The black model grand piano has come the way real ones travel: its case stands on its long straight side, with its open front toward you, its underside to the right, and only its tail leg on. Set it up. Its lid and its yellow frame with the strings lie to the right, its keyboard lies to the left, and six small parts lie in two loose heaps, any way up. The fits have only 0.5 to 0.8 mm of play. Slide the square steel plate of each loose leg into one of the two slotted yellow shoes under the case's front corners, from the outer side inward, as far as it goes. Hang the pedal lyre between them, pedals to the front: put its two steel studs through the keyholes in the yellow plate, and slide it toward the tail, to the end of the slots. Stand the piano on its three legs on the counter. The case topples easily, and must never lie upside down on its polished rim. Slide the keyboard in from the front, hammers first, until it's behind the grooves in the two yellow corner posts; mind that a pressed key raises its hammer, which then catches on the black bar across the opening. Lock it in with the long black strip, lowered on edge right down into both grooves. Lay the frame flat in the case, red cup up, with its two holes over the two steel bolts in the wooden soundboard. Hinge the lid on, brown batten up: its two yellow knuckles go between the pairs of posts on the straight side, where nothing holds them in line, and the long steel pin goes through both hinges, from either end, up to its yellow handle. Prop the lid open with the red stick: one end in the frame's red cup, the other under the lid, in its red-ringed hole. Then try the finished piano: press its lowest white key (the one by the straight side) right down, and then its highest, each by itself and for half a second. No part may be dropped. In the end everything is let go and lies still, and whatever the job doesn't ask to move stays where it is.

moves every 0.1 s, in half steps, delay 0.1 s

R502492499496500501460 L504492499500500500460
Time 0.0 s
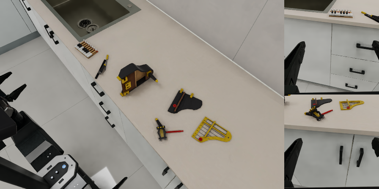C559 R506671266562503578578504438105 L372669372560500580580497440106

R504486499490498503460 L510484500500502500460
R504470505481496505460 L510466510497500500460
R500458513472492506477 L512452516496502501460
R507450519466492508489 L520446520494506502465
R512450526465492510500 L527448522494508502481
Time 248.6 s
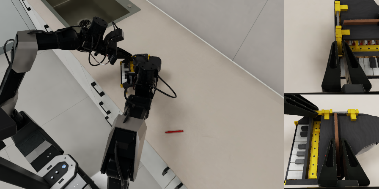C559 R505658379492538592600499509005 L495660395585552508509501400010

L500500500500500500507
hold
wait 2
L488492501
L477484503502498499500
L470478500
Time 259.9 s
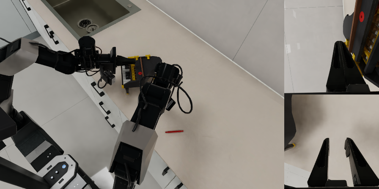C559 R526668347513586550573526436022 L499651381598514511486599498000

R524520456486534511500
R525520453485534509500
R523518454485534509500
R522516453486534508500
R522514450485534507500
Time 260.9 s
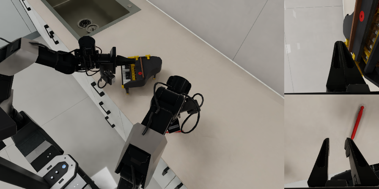C559 R535675326520596519524514404022 L499651381598514511486599498000

R506504478494516502500
R507504479494514502500
R507502482496512501500
R506502485496512501500
R504500489497508500500
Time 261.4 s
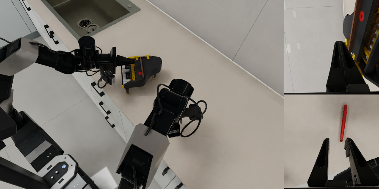C559 R536676321520597513513510401022 L499651381598514511486599498000

R504500489497508500500
R504500489497510500500
R505500491497506500500
R505500496
hold
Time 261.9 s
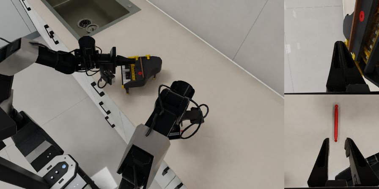C559 R536676319520598510508508401022 L499651381598514511486599498000

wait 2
R497498510503496498500 L497506487500500503500
R495496519506492498500 L495512471499498506500
R493494533510484497500 L488524449500498513500
R492496542515478496500 L483530432498500517500
R493496536513482497500 L485526441498500514500
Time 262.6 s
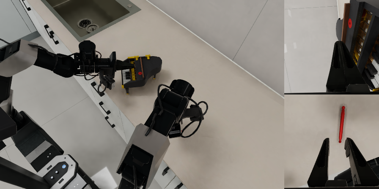C559 R536676324521596517517514402022 L497656375597522513478598497000

R489496539513478497500 L486520455500500510500
R486490551518472494500 L487518464500500510500
R483488556519470493500 L492510476499500506500
R482486555519468493500 L496500488
R482484555519468493500 L498498497
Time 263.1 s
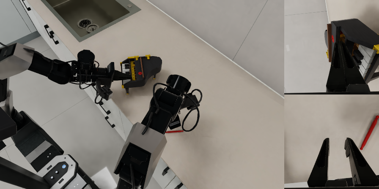C559 R534675335519592534540525412022 L495660368595528513472596497000

R480482553520470490500 L498498497
R478480553520470490500 L498498497
R476478551520468490500
R477476548520468487500 L500496497
R475476547520470487500
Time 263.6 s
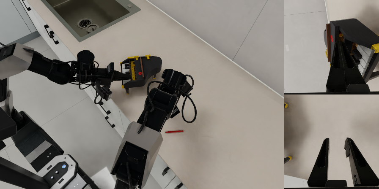C559 R530670348516583554565533431022 L495660368595528513472596497000

R473474546520470487500
R473472546522470486500
R470470543522470486500
R468468540521470484500
R468466537521472484500
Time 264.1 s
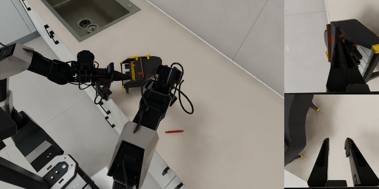C559 R524664359509570570584533456022 L495660367595528513472596497000

R468464537522472483500
R467464536521472481500
R466464534523472480500
R463466531523472480500
R462472527523474480500
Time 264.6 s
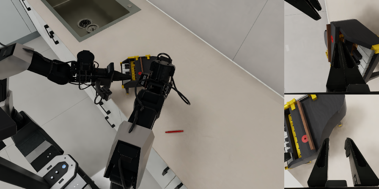C559 R517656368501555583596523484022 L495660367595528513472596497000

R474482515514484489500
R474492512513484490500
R474494515516482485500
R474498515513484487500
R476502508510486490500
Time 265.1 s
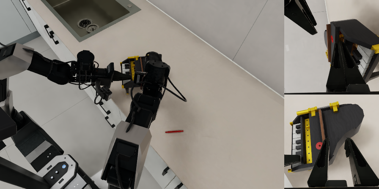C559 R511653372495544589599512500022 L495660367595528513472596497000

R481502507510488490500
R481506505508490491500
R479504506509490493500
R482502503508492494500
R484502502508492494500
